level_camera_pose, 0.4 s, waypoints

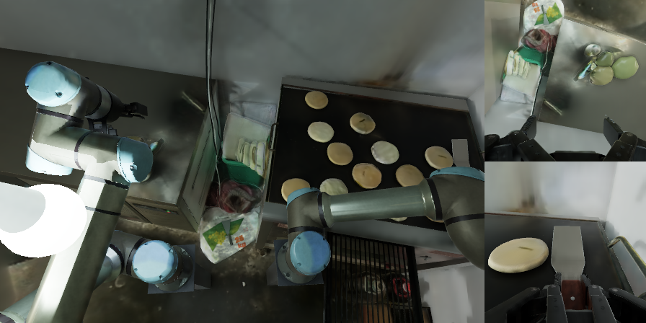R 979 1007 454, 2 38 92, 100 -1 -2, 28. L -337 603 469, -3 89 46, -100 0 -6, 87. Camera 1178, 0 88 47, 100 0 0
R745752363502538592600499498028 L416651367497589546400500494087

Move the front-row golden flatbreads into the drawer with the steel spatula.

R737742361496540591600499505000
